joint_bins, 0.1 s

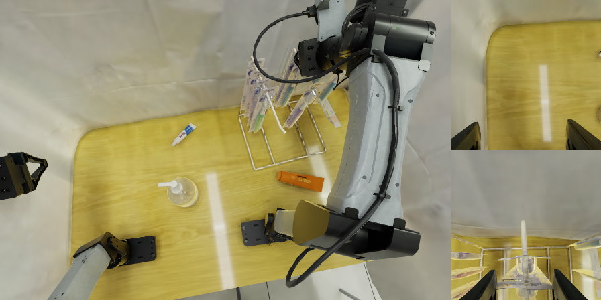R joints -21 88 102 -67 -17 -22, 369 -318 322, 64 7 -77, 11 -99 0, 41. L joints 22 62 92 -91 9 18, 192 278 327, 50 3 -86, 2 -100 -2, 61. Camera 39 -88 723, 32 -4 -95, -14 -99 -1

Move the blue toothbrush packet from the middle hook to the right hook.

128 128 128 128 128 128 97 128 128 128 128 128 128 160
